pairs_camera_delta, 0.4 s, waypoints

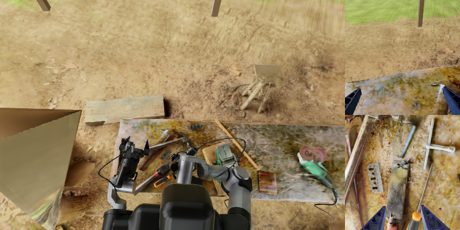R 37 276 1172, -3 9 100, 71 71 -4, 44. L -197 139 1174, 17 -75 64, 98 17 -6, 103. Camera 1327, 1 -43 -91

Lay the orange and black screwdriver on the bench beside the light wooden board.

R: position x=-102 y=+98 z=+7 rotation rx=-11.5 ry=+0.1 rz=+17.5 grip=-1
